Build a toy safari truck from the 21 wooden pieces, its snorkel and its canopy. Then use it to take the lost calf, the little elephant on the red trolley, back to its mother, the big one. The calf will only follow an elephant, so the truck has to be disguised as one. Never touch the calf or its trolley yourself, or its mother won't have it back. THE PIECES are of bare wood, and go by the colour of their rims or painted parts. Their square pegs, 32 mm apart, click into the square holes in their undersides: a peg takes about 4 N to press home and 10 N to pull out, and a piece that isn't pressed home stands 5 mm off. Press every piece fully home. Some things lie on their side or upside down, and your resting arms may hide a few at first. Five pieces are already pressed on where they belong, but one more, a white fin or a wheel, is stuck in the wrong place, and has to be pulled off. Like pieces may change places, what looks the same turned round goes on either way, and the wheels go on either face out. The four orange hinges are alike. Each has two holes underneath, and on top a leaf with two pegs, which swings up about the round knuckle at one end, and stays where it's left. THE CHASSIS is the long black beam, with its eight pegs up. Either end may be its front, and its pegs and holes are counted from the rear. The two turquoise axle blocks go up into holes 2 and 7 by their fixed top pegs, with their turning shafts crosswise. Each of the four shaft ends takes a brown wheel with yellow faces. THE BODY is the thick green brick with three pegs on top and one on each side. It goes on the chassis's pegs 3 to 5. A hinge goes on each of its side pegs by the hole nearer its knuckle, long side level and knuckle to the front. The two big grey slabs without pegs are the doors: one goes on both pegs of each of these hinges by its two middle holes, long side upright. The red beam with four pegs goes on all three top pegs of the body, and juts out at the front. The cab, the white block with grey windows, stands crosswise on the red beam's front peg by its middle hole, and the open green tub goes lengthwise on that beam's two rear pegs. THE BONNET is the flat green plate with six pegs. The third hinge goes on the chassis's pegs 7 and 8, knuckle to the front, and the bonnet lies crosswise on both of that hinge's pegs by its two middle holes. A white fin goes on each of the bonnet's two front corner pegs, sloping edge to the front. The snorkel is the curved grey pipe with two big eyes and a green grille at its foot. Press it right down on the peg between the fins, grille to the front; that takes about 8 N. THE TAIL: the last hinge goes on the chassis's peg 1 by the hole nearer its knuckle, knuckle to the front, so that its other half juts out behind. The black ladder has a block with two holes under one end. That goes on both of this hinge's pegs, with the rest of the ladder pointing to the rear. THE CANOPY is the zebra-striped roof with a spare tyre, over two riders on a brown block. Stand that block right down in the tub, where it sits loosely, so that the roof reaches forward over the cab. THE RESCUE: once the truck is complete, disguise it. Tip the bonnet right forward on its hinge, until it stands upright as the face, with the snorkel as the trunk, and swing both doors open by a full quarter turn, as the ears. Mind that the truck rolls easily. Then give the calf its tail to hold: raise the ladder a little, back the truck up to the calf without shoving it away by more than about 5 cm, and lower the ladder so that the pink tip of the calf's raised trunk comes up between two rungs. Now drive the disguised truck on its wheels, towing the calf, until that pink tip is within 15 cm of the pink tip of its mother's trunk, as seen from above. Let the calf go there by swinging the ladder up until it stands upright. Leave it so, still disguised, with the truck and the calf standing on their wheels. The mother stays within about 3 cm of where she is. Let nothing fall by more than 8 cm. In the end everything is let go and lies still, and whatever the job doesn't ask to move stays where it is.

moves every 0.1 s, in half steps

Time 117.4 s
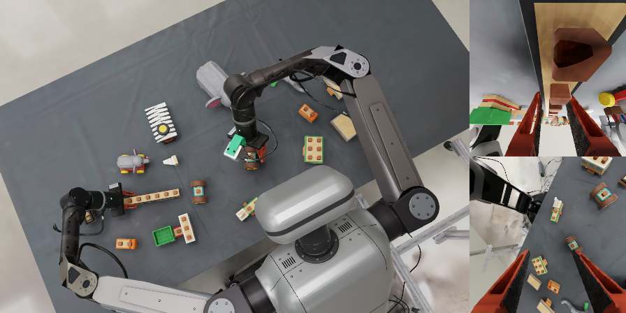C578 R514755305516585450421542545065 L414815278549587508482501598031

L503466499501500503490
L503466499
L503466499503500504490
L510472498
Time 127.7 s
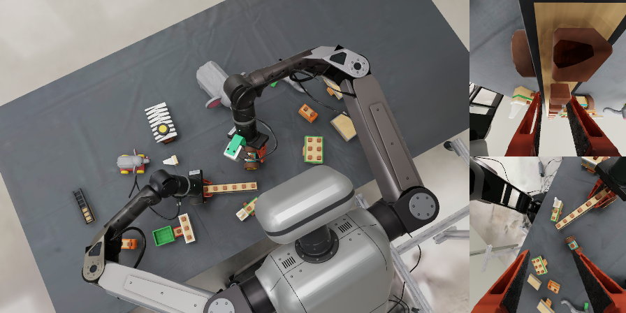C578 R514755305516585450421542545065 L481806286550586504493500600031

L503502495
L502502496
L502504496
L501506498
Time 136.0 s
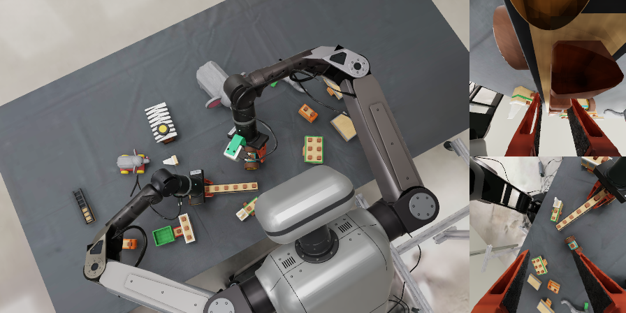C578 R514755305516585450421542545065 L482806286550586503492501600031

hold
L502502501
L501502503
hold
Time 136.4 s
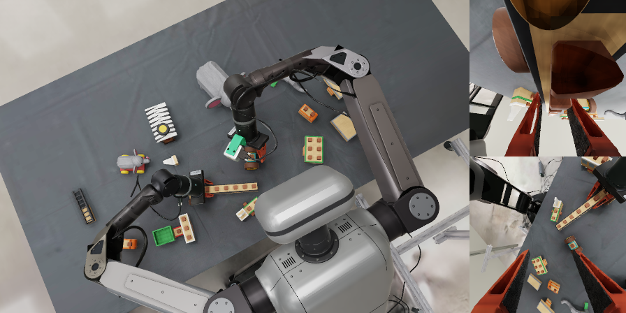C578 R514755305516585450421542545065 L482807286550587503492502600031

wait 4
L501494503
L502490501
L502486501
L499482502
L500488500
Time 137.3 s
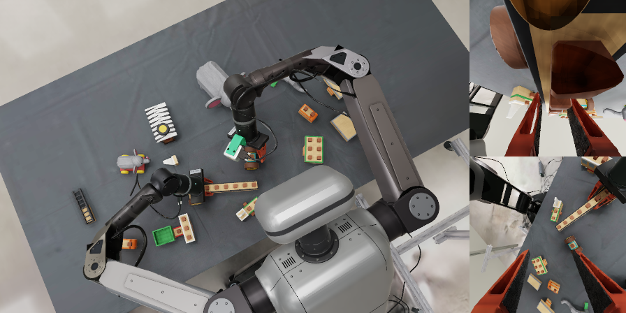C578 R514755305516585450421542545065 L482806287550586504492501600031

L504496497
L504498497
L502500496
L502502496
L501504498
L501504498
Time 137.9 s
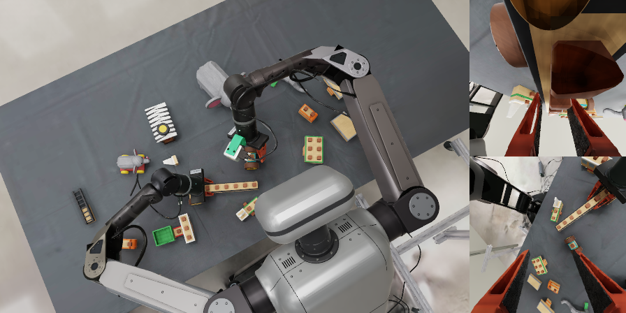C578 R514755305516585450421542545065 L482806287550586503492501600031

L501504498
L501504498
L501504498
hold
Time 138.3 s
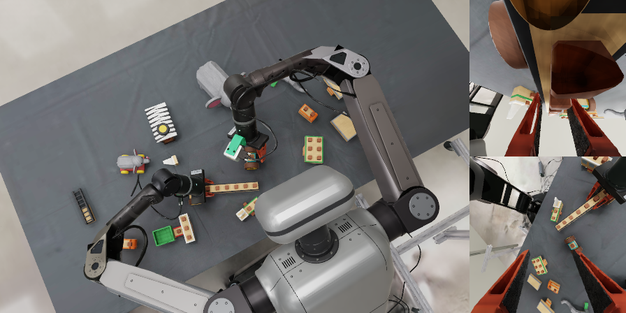C578 R514755305516585450421542545065 L483806286550586503492501600031

L500502500
L500504500
L500504500
hold
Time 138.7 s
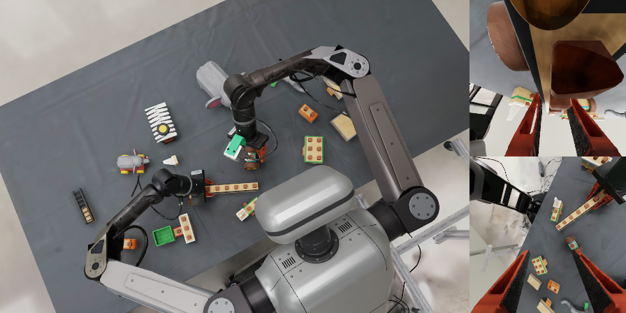C578 R514755305516585450421542545065 L483807286550586503492501600031

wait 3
L500494500
L500490500
L500486500
L497482501
L500488500
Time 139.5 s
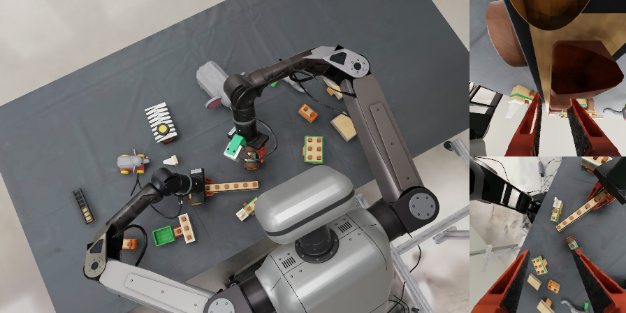C578 R514755305516585450421542545065 L483805287550586504492500600031

L501498498
hold
L499502497
L497504496
L499504497
L499504497
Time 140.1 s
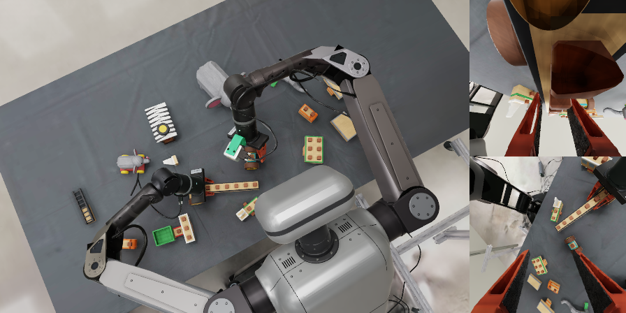C578 R514755305516585450421542545065 L483805287550586504492501600031

L499504497
L499506497
L501506498
L501504498
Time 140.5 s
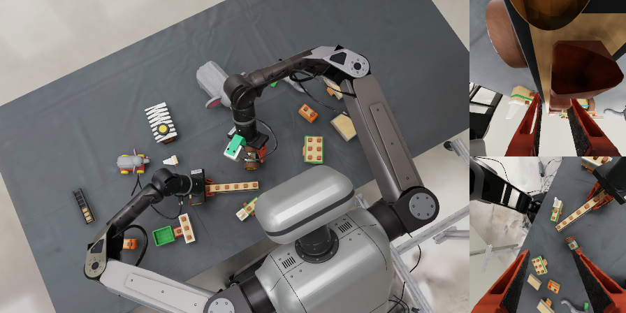C578 R514755305516585450421542545065 L483806287550586503492501600031

L500504500
L500504500
L500504500
hold
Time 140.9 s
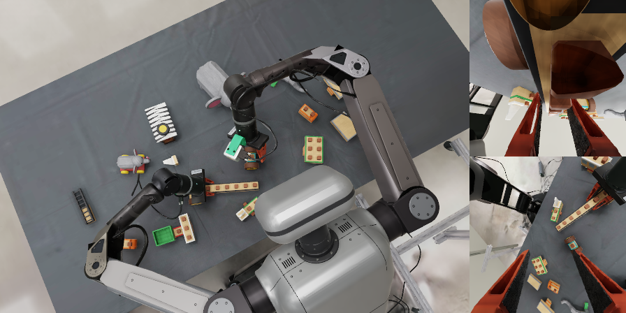C578 R514755305516585450421542545065 L483807287550586503492501600031

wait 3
L501496498
L500490500
L498486499
L497484501
L499482497
L499484497
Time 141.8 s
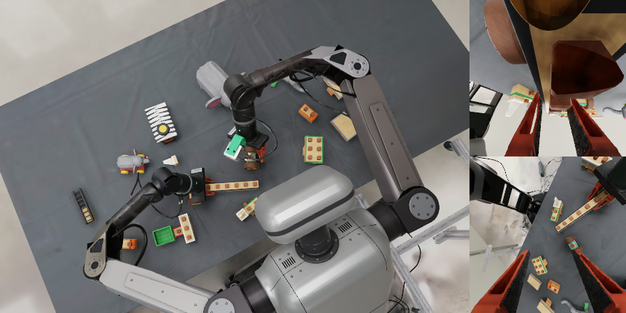C578 R514755305516585450421542545065 L483805288550586504492500600031

L497482496
L497480496
L497480496
L497482496
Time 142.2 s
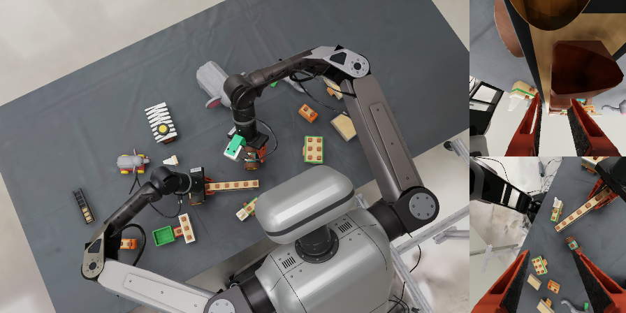C578 R514755305516585450421542545065 L483801288550586504492500600031

L497488496
L497492496
L498496495
L499496497
L499496497
L499498497
L499498497
L499498497
L497498496
L497498496
L499496497
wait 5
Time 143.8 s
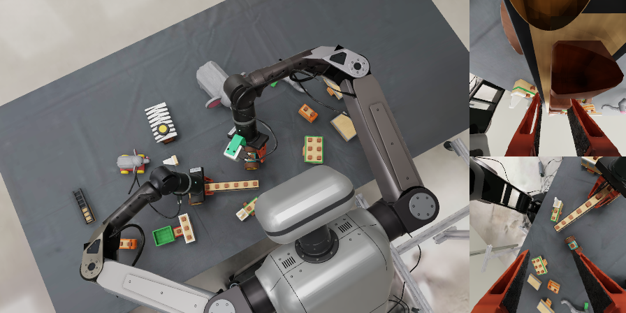C578 R514755305516585450421542545065 L483800287550586503492501600031

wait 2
R495512502504512500500
R489522503511524501500
R490528502508524502500
R492528502503522499500
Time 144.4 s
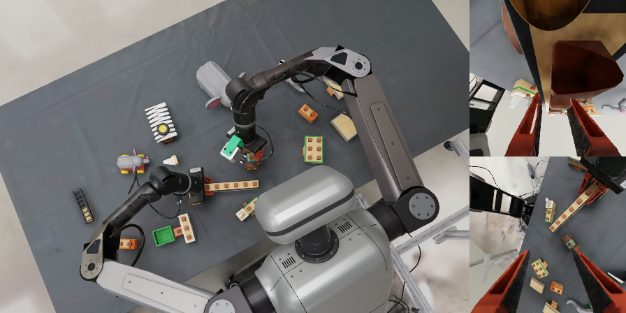C578 R512758306509588453428538558065 L483800287550586503492501600031

R492532502499522497500
R490532502498518499500
R493532501498518499500
R491532500499520497500
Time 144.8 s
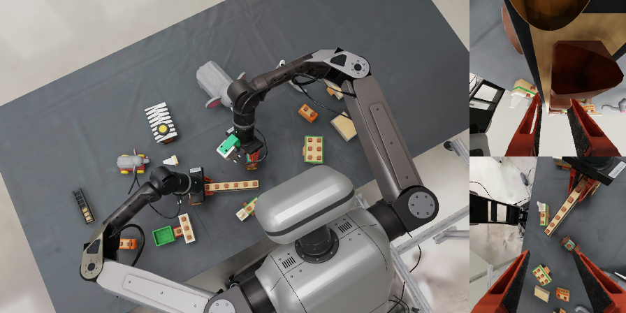C578 R510763306503588453437539568065 L483800287550586503492501600031

R490532502497518496500
R490532502496518498500
R494524499496514498500
R495526502496514498500
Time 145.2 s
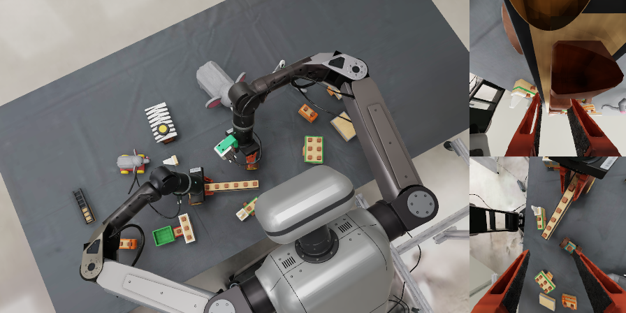C578 R508768306500588452445540573065 L483800287550586503492501600031

R492528502496516498500
R489534503496520498500
R488534505496520498500
R494526503496514498500
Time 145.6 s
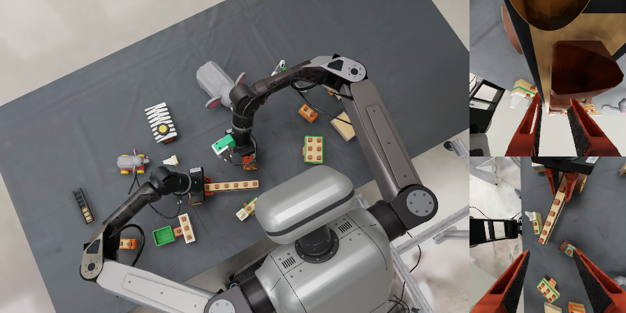C578 R506773306495587451454542578065 L483800287550586503492501600031

R494526503497514496500
R489528503497518496500
R487532502495520497500
R488534501495518497500
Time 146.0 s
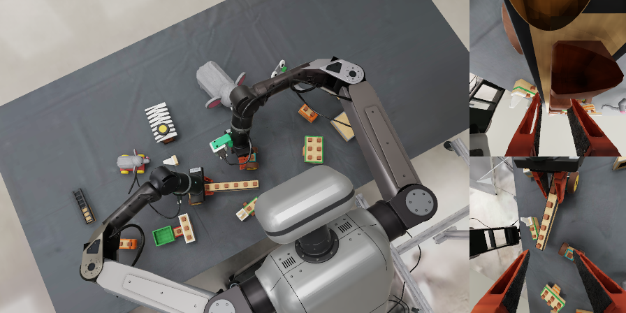C578 R504776306492586450462543582065 L483800287550586503492501600031

R492528502496514498500
R494528503496514498500
R491530504496518495500
R489534503496520495500
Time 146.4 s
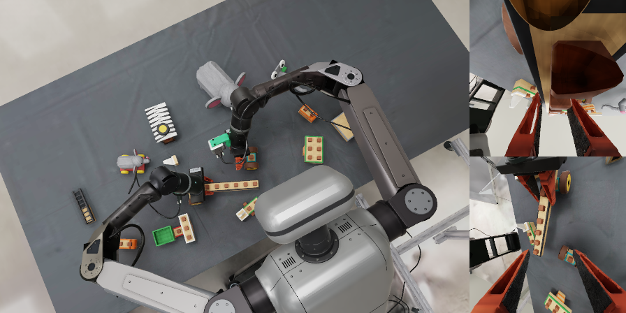C578 R502781307488586450472546585065 L483800287550586503492501600031

R489534503496520495500
R493526501496514498500
R493526501496514498500
R490530502495518497500
